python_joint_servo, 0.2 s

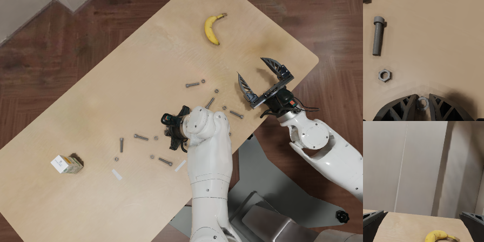R joints -105 -86 90 -105 -7 -5 -8, 504 -234 182, 99 -9 11, -10 -98 16, 79. L joints 32 -88 -13 -48 -115 7 71, 577 58 14, 45 25 -86, 49 -87 0, 12. Camera 409 138 892, 17 -15 -97, -69 -73 -1
right.servo_j([-1.831, -1.508, 1.569, -1.836, -0.118, -0.086, -0.147])
right.gripper.move(0.079)
left.servo_j([0.558, -1.528, -0.224, -0.837, -2.000, 0.114, 1.231])
left.gripper.move(0.012)

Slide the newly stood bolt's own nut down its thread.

left.gripper.move(0.006)
